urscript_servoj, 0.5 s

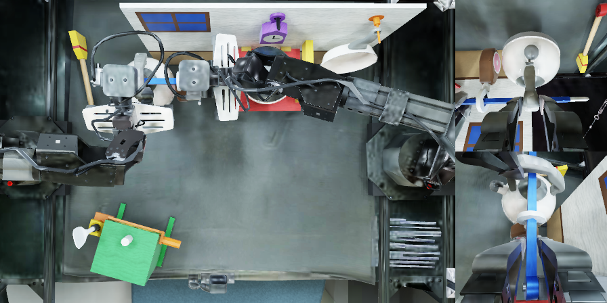R joints -20 10 6 13 31 -33, 157 53 197, 12 67 -73, 98 3 19, 13. L joints -2 -5 24 44 79 -104, 134 163 207, 69 3 -72, -1 100 3, 24. Camera 1 2 868, 2 -2 -100, 1 -100 2
servoj([-0.3564, 0.1820, 0.1068, 0.2257, 0.5447, -0.5778]) # right
rq_move(205) # right
servoj([-0.0308, -0.0850, 0.4174, 0.7680, 1.3857, -1.8167]) # left
rq_move(160) # left

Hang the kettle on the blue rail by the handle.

rq_move(255) # right
servoj([-0.0324, -0.0899, 0.4034, 0.7599, 1.3795, -1.8217]) # left
rq_move(255) # left
